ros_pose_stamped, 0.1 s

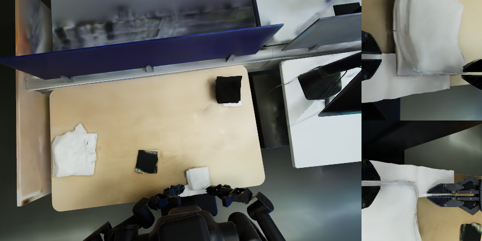R 17 -168 63, -3 74 -67, 100 3 0, 9. L 35 4 23, 2 -65 -76, -100 -2 0, 9. Camera 398 -36 1131, 10 0 -100, -12 -99 -1
right_pose: {position: {x: 0.0166, y: -0.1675, z: 0.0629}, orientation: {x: -0.635, y: -0.656, z: -0.282, w: 0.294}}
right_gripper: {position: 0.0089}
left_pose: {position: {x: 0.0354, y: 0.0037, z: 0.0228}, orientation: {x: 0.671, y: -0.655, z: 0.250, w: 0.242}}
left_gripper: {position: 0.0089}

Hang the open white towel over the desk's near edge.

right_pose: {position: {x: 0.0040, y: -0.1699, z: 0.0588}, orientation: {x: -0.638, y: -0.654, z: -0.282, w: 0.292}}
right_gripper: {position: 0.0000}
left_pose: {position: {x: 0.0354, y: 0.0036, z: 0.0227}, orientation: {x: 0.671, y: -0.655, z: 0.249, w: 0.242}}
left_gripper: {position: 0.0000}
